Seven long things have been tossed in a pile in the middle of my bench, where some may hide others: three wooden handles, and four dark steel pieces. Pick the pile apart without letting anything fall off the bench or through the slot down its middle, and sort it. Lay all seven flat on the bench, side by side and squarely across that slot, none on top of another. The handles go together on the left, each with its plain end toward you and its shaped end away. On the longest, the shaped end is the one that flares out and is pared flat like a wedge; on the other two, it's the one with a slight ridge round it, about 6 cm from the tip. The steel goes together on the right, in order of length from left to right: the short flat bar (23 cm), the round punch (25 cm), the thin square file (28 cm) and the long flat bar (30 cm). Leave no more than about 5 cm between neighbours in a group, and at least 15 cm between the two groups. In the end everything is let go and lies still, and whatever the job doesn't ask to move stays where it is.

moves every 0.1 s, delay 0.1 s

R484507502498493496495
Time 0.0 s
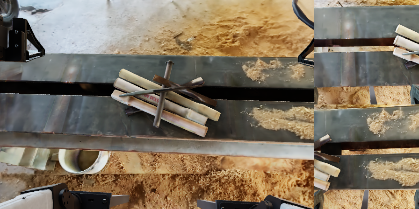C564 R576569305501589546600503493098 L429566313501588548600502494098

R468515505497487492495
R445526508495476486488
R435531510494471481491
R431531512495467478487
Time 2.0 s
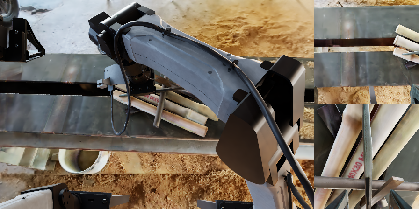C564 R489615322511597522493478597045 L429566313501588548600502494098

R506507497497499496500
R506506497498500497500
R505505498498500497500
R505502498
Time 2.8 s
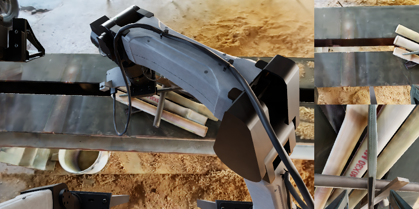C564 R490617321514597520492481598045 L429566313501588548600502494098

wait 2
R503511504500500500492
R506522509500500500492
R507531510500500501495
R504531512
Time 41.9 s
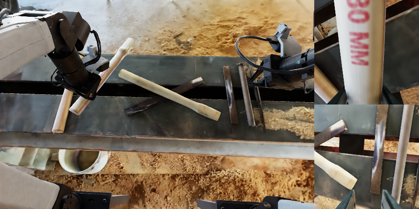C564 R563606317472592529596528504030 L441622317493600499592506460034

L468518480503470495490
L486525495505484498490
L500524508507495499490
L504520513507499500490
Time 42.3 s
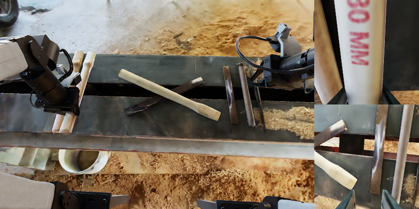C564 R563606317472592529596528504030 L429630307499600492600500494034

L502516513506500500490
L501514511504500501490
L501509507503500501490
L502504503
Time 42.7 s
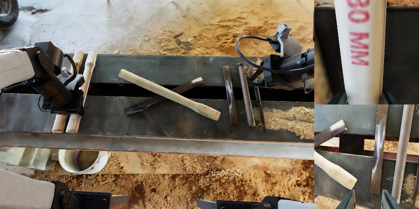C564 R563606317472592529596528504030 L429636310500600498600500494034

L502502500
hold
L502500498
L502500498
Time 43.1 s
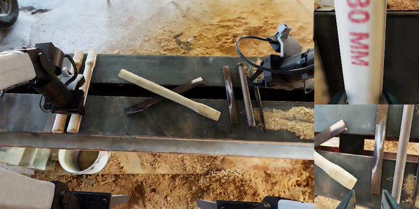C564 R563606317472592529596528504030 L429637311500600500600500494034

L501500498
hold
hold
hold
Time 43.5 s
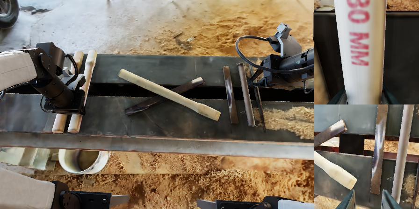C564 R563606317472592529596528504030 L430637311500600500600500495034

hold
L500500499499501500514
L500500499499500500514
L500500499499500500512
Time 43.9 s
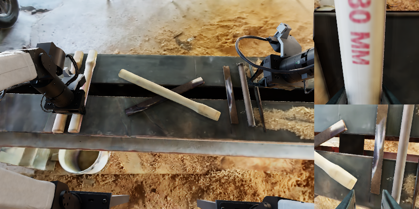C564 R563606317472592529596528504030 L430637311500600499600500495041

hold
hold
hold
L500482501
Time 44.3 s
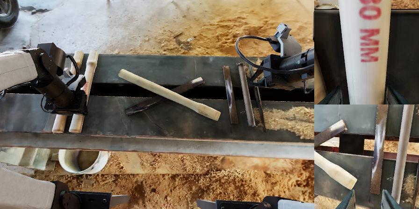C564 R563606317472592529596528504030 L430637310500600498600500495048

L500465501
L512444506501510500500
L524429508503519500500
L548439509502538500500
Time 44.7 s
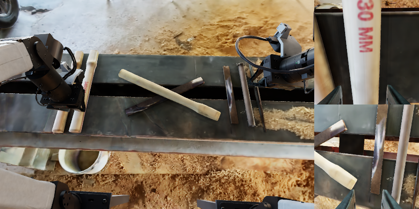C564 R563606317472592529596528504030 L430631311500600497600500494048

L565457507500552500500
L575480505498562501505
L576493508497565501505
L575500513497567502506
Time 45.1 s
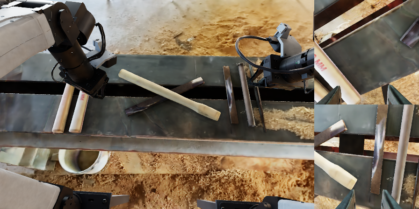C564 R563606317472592529596528504030 L454615317500600501580501441051

L575499517499568501500
L576497519500569500505
L576496519500569500500
L571500517500567500505
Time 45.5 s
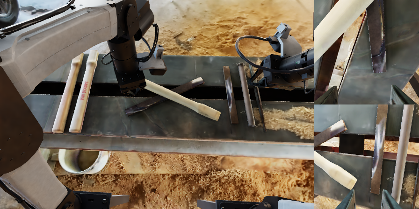C564 R563606317472592529596528504030 L481616322499600500523500403057

L567505515499565501500
L544516508498549502500
L525525504498534502500
L505520499498519502500
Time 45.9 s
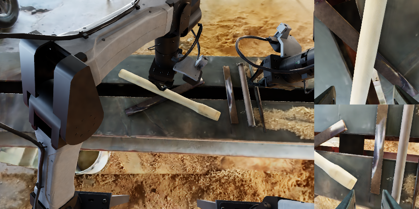C564 R563606317472592529596528504030 L503619327499600501464501407061

L500510502500510500500
L500504504500505499500
L500503504
L500503503
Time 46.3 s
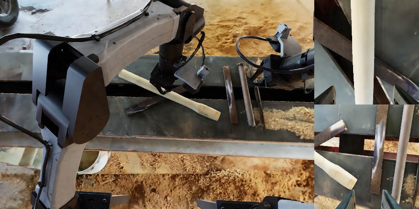C564 R563606317472592529596528504030 L504622326498600500453499412061

L500503503
L500502503
L499503502
L499502501
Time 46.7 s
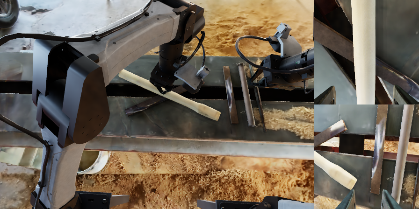C564 R563606317472592529596528504030 L504622326498600500452499413061

hold
hold
hold
hold
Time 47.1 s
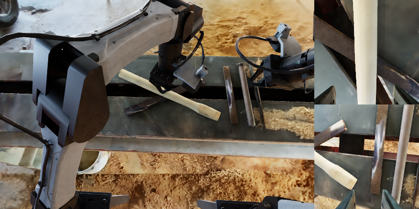C564 R563606317472592529596528504030 L504623327498600500452499412061

L499513499500499500494
L497525499500499500494
L498531500
L501528504
